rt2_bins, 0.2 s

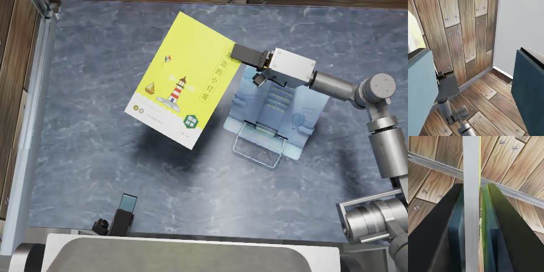R 499 -61 250, 28 96 9, -37 2 93, 7. L 169 154 177, 71 -28 65, -68 -3 73, 46. Camera 62 -11 957, 33 2 -94, 5 -100 0

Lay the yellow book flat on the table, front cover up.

0 126 130 127 128 128 128 255 128 128 128 128 128 128 113
